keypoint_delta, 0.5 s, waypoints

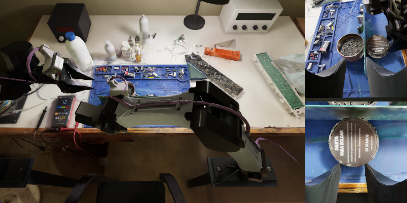R -114 605 267, -2 76 65, 100 1 1, 39. L -220 488 350, 98 17 5, 3 15 -99, 33. Camera 628, 1 87 49, 100 -1 0

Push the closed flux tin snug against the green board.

R500497484501502498510499498 L501500499500501496500500504
